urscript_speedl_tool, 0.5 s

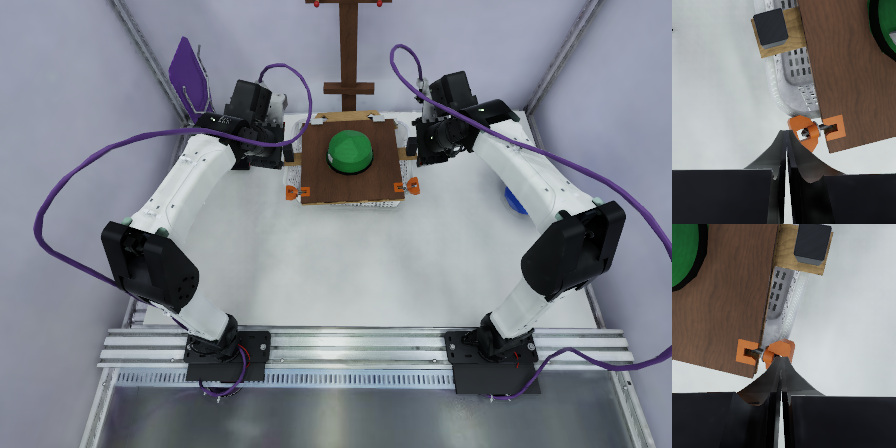R 177 642 509, -21 82 54, 97 9 23, 0. L -162 635 506, 16 80 57, 98 -5 -21, 0. Camera 842, -3 88 47, 100 4 0

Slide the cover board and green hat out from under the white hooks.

speedl(in_tool([0.146, -0.050, 0.183, 0.59, 0.55, -0.62]), a=5) # right
rq_move(255) # right
speedl(in_tool([0.133, 0.077, 0.180, -0.66, 0.54, 0.62]), a=5) # left
rq_move(255) # left
